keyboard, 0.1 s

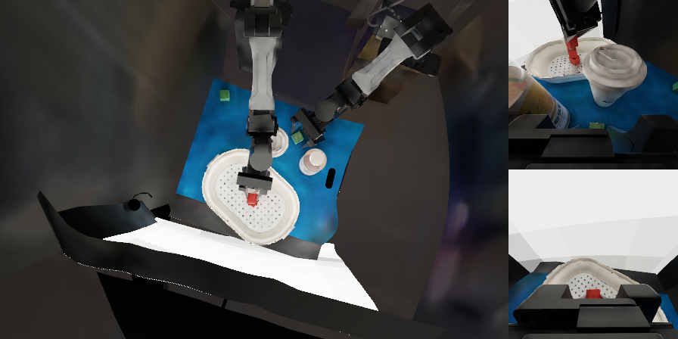R -6 1407 76, -15 50 -85, -98 0 18, 25. L 135 1483 256, -66 57 -49, -59 1 81, 55. Camera 1505, 0 99 11, 100 0 0

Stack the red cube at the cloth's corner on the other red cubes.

R> r1 x19
